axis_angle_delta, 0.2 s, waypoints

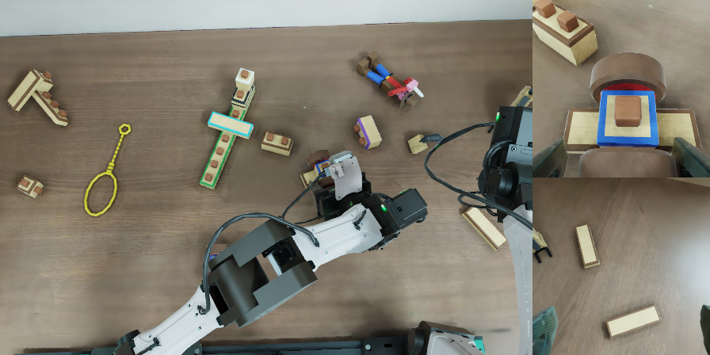R 251 -410 223, 19 -68 -70, -96 -27 0, 85. L 339 -107 37, 76 31 -58, 36 -93 -2, 62. Camera 29 31 896, 35 -1 -94, -3 -100 0

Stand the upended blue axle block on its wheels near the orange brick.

right position: 0.2 0.2 -0.1; rotation: 0.85 0.11 -0.52 0.5; gripper: 8.6
left position: -1.1 -1.7 7.1; rotation: -0.78 -0.63 0.02 5.6; gripper: 6.2
